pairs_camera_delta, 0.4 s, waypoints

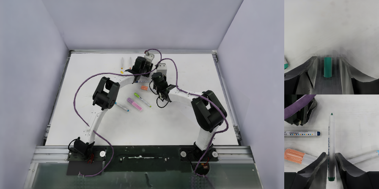R 102 -82 1046, -1 -49 87, 100 -2 1, 11. L 36 -174 1176, 43 -37 82, 86 45 -25, 39. Camera 954, 1 -50 -87

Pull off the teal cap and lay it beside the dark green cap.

R: position x=+0 y=+1 z=+0 rotation rx=-0.2 ry=+0.0 rz=+0.2 grip=-11 | L: position x=+0 y=-20 z=-35 rotation rx=-1.4 ry=-0.8 rz=+0.4 grip=+1
